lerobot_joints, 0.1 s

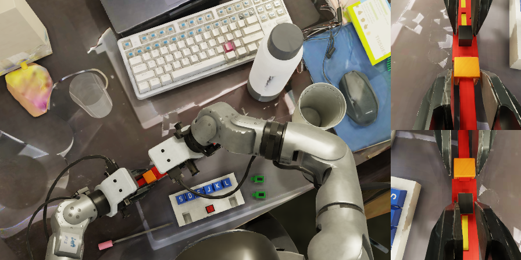R joints -59 -28 62 10 16 26 52, 245 38 35, -14 59 -80, 97 25 2, 14. L joints -13 51 -27 7 -21 -4 -49, 232 87 17, 21 -83 -51, -97 -25 1, 25. Camera 108 26 984, 19 -6 -98, -30 -95 0
{"right_j1.pos": -59.5, "right_j2.pos": -27.9, "right_j3.pos": 62.5, "right_j4.pos": 9.6, "right_j5.pos": 16.2, "right_j6.pos": 26.3, "right_j7.pos": 51.8, "right_grip.pos": 17, "left_j1.pos": -13.1, "left_j2.pos": 50.9, "left_j3.pos": -27.4, "left_j4.pos": 6.9, "left_j5.pos": -20.5, "left_j6.pos": -3.8, "left_j7.pos": -49.4, "left_grip.pos": 32}

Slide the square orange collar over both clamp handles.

{"right_j1.pos": -61.3, "right_j2.pos": -28.0, "right_j3.pos": 61.9, "right_j4.pos": 7.1, "right_j5.pos": 17.0, "right_j6.pos": 33.1, "right_j7.pos": 52.1, "right_grip.pos": 38, "left_j1.pos": -13.1, "left_j2.pos": 50.9, "left_j3.pos": -27.5, "left_j4.pos": 6.9, "left_j5.pos": -20.5, "left_j6.pos": -3.7, "left_j7.pos": -49.3, "left_grip.pos": 47}
